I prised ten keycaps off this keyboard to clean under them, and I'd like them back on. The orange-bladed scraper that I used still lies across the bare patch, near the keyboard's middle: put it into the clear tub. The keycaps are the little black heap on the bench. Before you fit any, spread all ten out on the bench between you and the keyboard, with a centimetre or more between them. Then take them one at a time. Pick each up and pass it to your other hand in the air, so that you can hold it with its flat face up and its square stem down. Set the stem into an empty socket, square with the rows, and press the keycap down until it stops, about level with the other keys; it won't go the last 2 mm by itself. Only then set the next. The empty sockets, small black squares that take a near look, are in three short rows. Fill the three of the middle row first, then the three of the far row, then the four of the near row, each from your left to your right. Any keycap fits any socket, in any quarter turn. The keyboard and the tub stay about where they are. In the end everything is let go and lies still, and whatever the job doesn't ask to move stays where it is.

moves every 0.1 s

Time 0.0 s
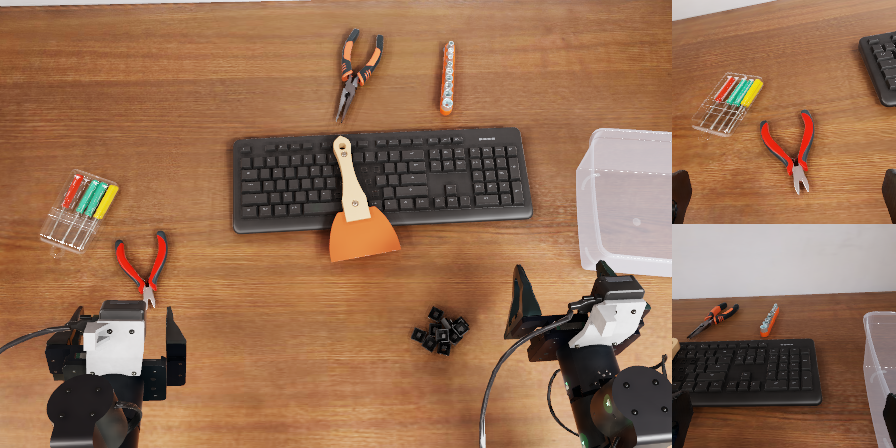C569 R566683306491518598599507508095 L443693295489542590598519503094

R488503509493499499460
R477505518485498497460
R483503515487500497473
R486491519490504497490
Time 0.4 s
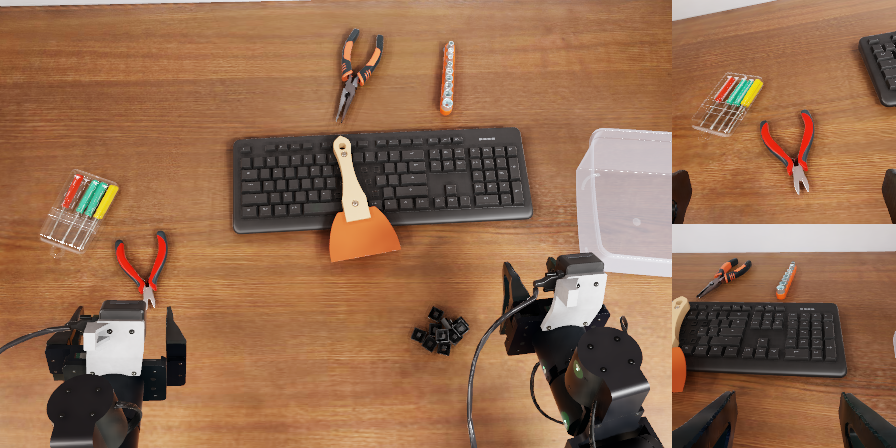C569 R558690309487536592599505512049 L443693295489542590598519503094

R481485524490504498495
R484484521493503499500
R484486523492503499500
R478487525490502498500
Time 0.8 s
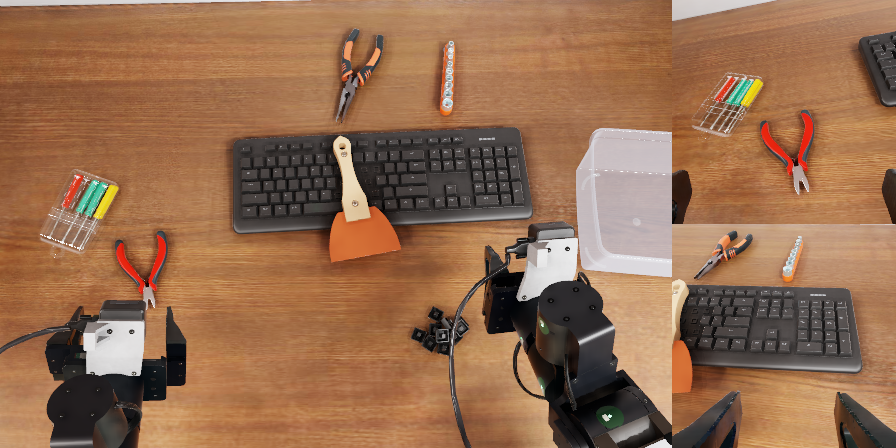C569 R553691314489549587599503511047 L443693295489542590598519503094

R480486522493501499500
R478489522491501499500
R475491524488501499500
R478486524493501500500
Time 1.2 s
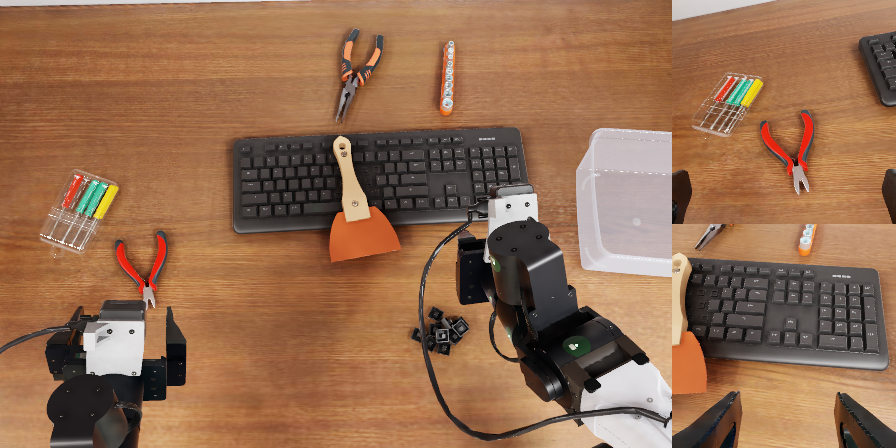C569 R545693321491566574599500512047 L443693295489542590598519503094

R476489524492501500500
R472490525488500499500
R464492532485499499500
R461492533484499500500
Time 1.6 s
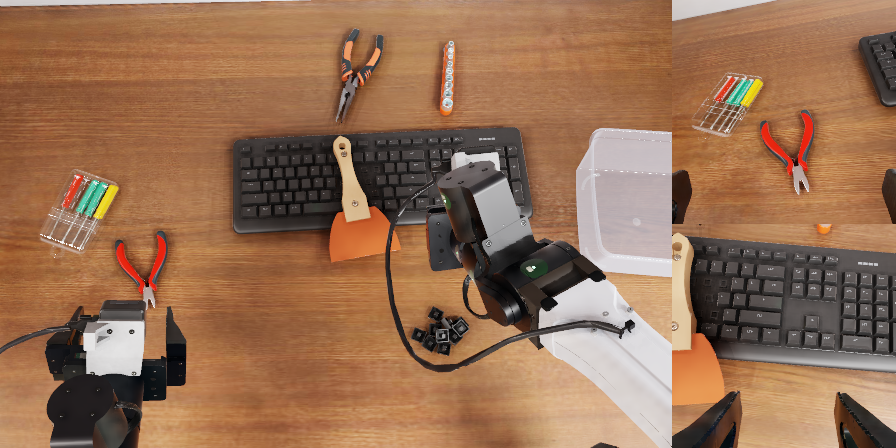C569 R538694328495580559599497512047 L443693295489542590598519503094

R470491524491499502500
R468492524491498502500
R466494524487498500500
R470494523491498502500
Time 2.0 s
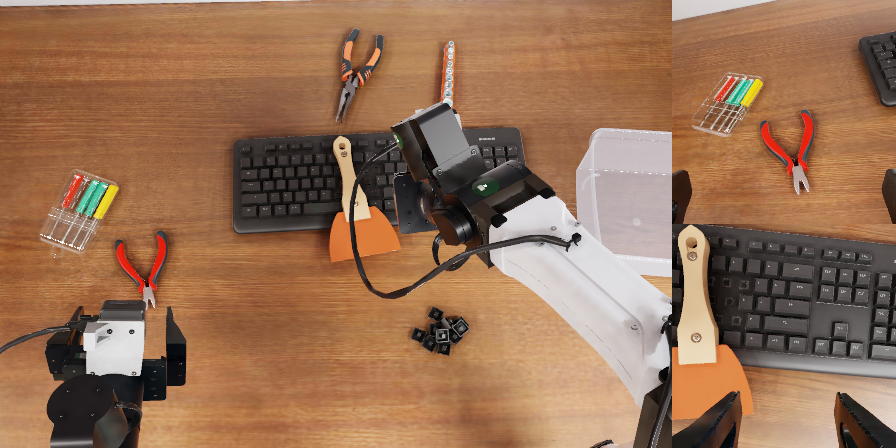C569 R531695333497589546599497513047 L443693295489542590598519503094

R468497523490498502500
R467499522486498501500
R459504530486497501500
R459510529487497501500
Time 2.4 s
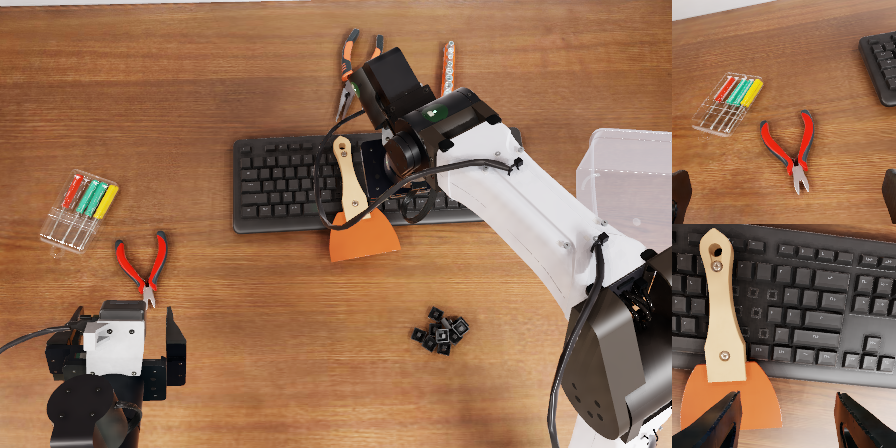C569 R521697341499596528599496515047 L443693295489542590598519503094

R463510525489498502500
R468509522492498502500
R472508518495498502500
R476507515496498502500
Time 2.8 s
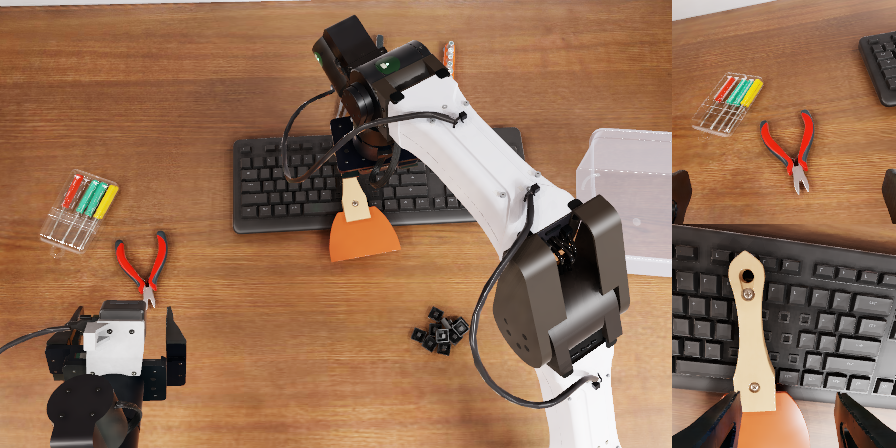C569 R514701347500599517599497517047 L443693295489542590598519503094

R480506511497499502500
R482506510497499502500
R485505508498499502500
R485505507498499502500
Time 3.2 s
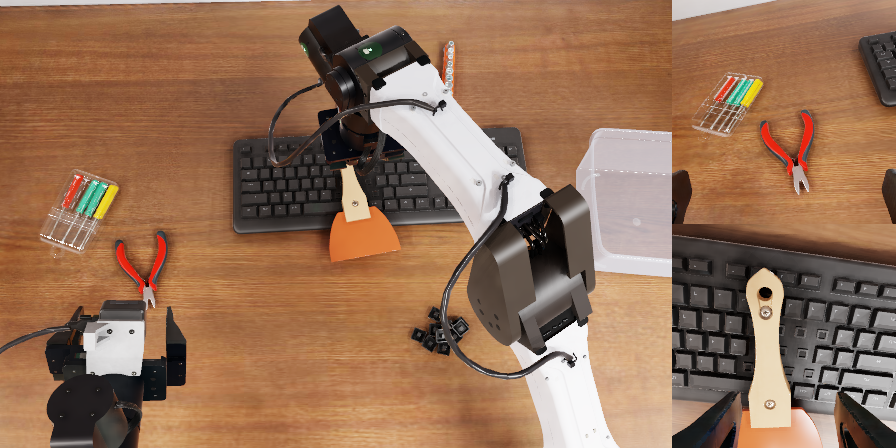C569 R510703350500599513599498517047 L443693295489542590598519503094

R486505506
R486505507498499501500
R487505506
R489505505
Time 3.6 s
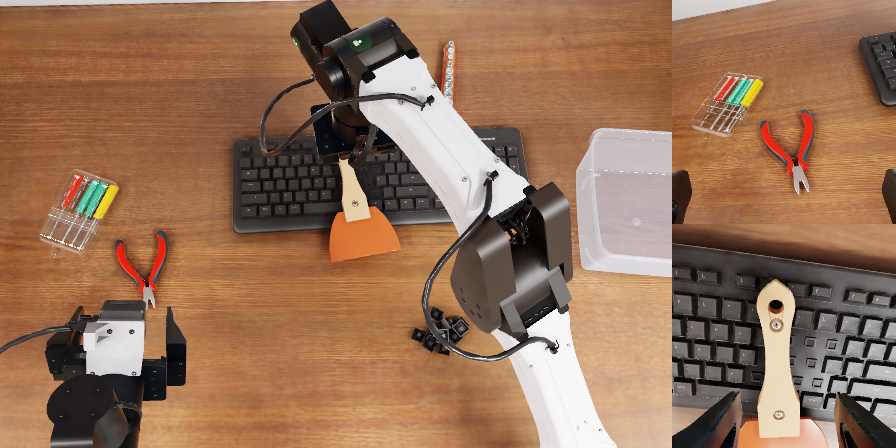C569 R508705352500599511598498517047 L443693295489542590598519503094

R491503502
R492501501
R493501501
R493501501
R493501501
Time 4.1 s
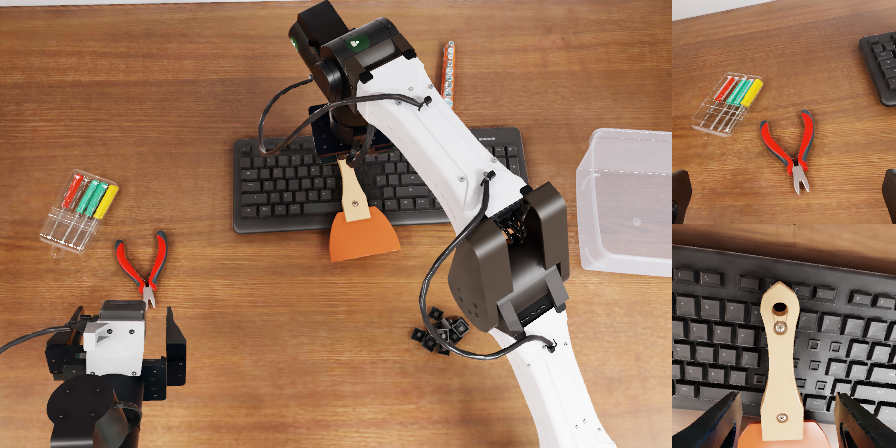C569 R508705352500599511598498517047 L443693295489542590598519503094

R494501501
R497502500
R499501500
hold
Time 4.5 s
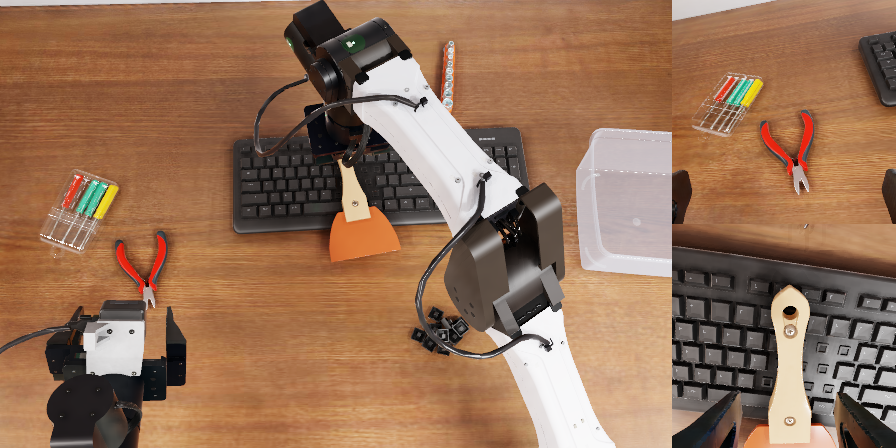C569 R506705352499599511598499518047 L443693295489542590598519503094

hold
R501510498
R502520496
R503526493
R504516493
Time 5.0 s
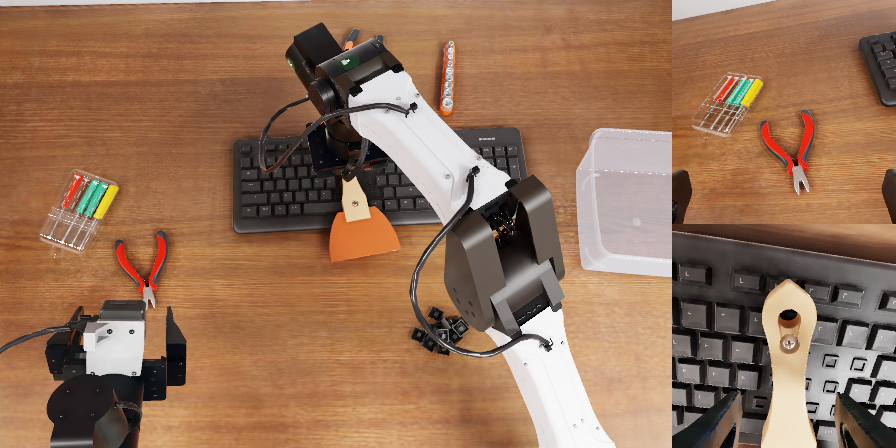C569 R507716351501600508598498518047 L443693295489542590598519503094

R501502496
R500494499503500502500
R499490502503500503500
R498489503504500503500
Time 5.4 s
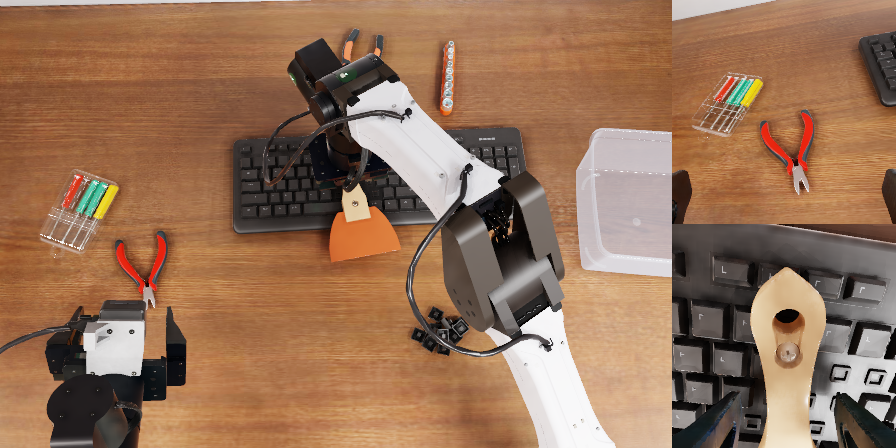C569 R507721350501600507598498518047 L443694295489542590598519503094

R499489502504500503500
R500491502503500502500
R500494502503500502500
R500497502
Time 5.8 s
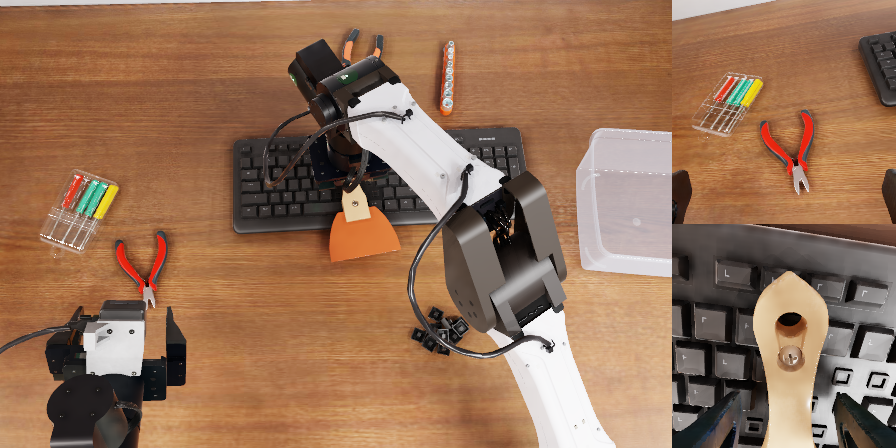C569 R507721350501600508598498518047 L443694295489542590598519503094

R500499502
R500499502
R500499502
R500499502
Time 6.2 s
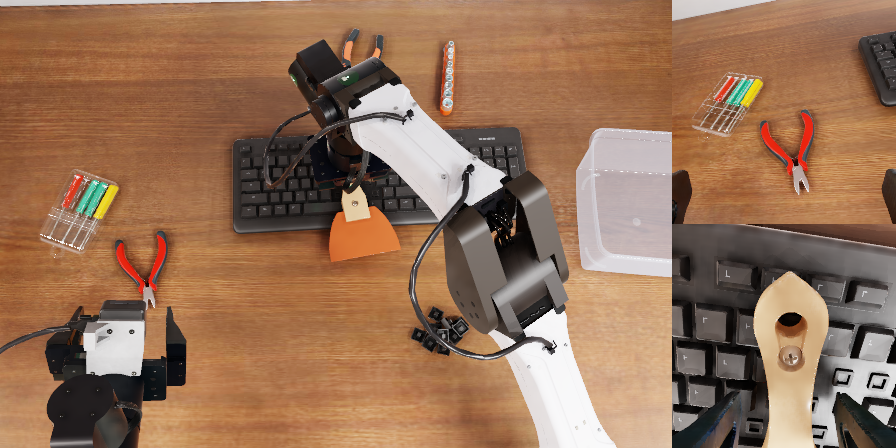C569 R507721350500600508598498518047 L443694295489542590598519503094

R500499502
R500499502501500501491
R500499502501500501491
R501499501501500500482
R503499500501500499482
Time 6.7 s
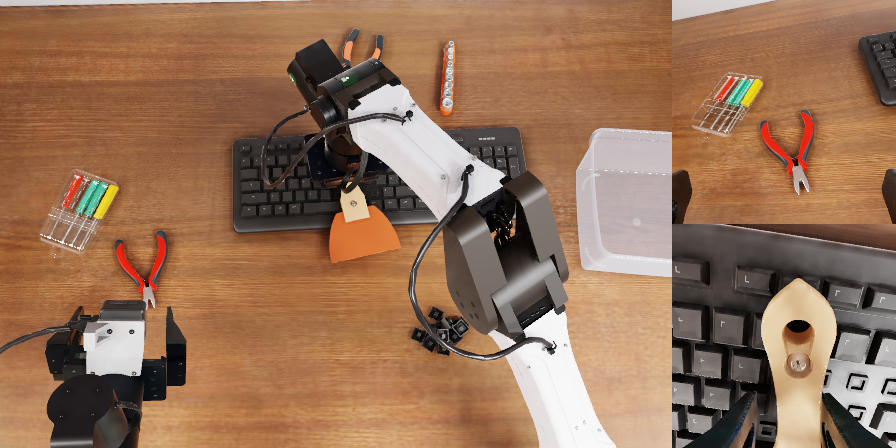C569 R505721350496600509598502519027 L443694295489542590598519503094

R506499500501500498482
R507499500500500497485
R507499500500500497486
R506499501500500497491
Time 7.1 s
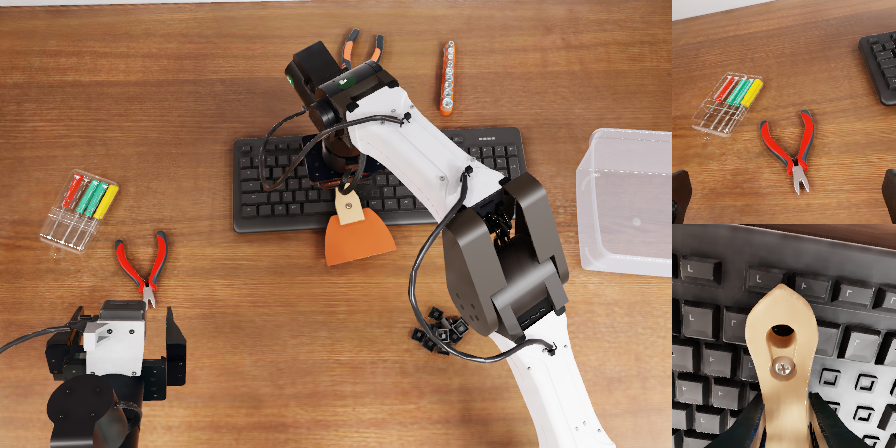C569 R504721350496599509598502519021 L443694295489542590598519503094

R506499501501500498491
R506499502501500498491
R504499501
R503499502
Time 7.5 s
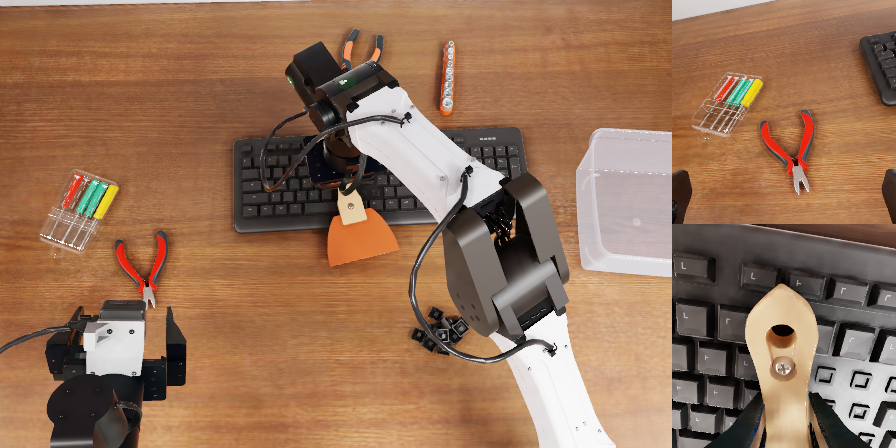C569 R505721350498600510598500519021 L443694295489542590598519503094

R502499502
R502499502
R502499502
R502499501
R502499501
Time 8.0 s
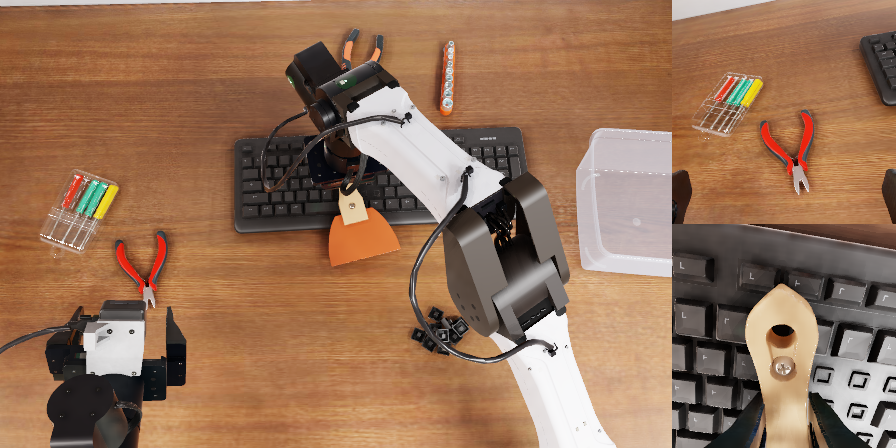C569 R506721350499599510598500519021 L443694295489542590598519503094

hold
hold
hold
R498493501501500501490
R497487502502500502490
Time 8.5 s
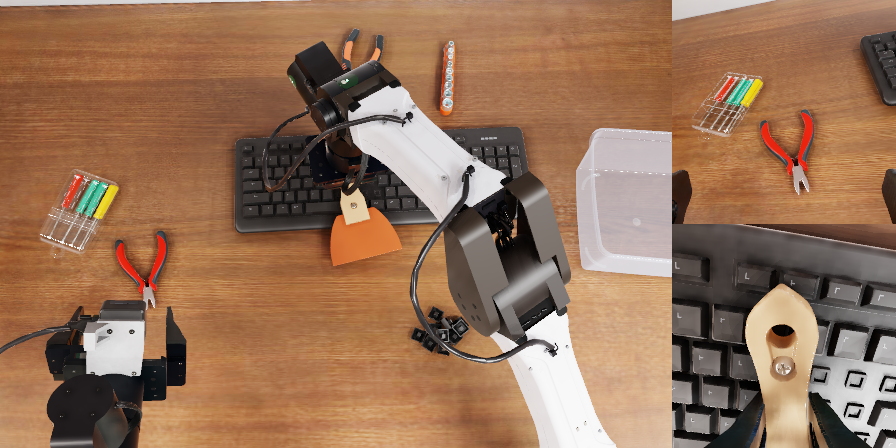C569 R507721350499599510598499519021 L443694295489542590598519503094

R496478504504500504490
R493470505505500505490
R496462502506502507490
R500457501506504508490
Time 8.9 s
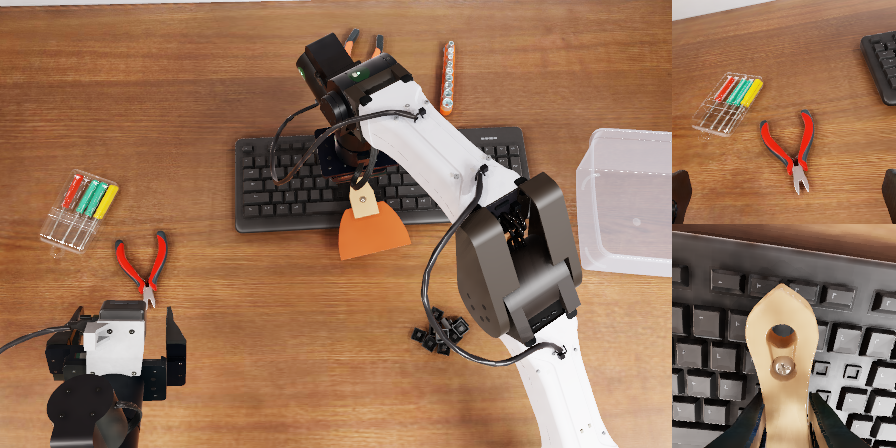C569 R510716351500599513599498517021 L443694295489542590598519503094

R512460497503509507490
R521466496502513506490
R525473493500516505490
R527476492499517505490
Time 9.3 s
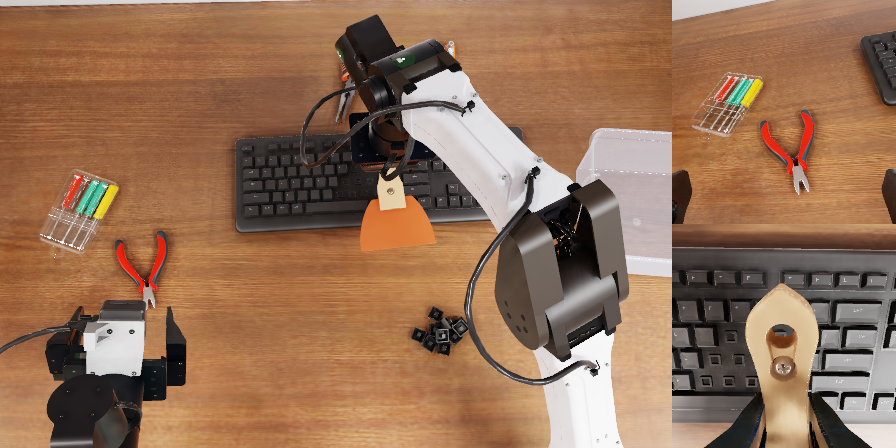C569 R522707350501599514600498503021 L443694295489542590598519503094

R526476493499517505490
R525475493499516505490
R525474494500516505490
R525475493500516505490
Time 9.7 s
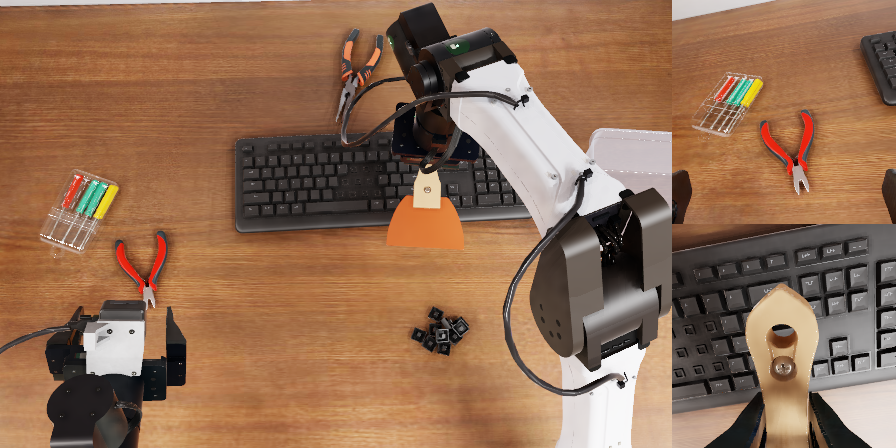C569 R535702348504599511599498485021 L443694295489542590598519503094

R525476494500516505490
R526477494500517505490
R526478495500517505490
R525479494500516505490
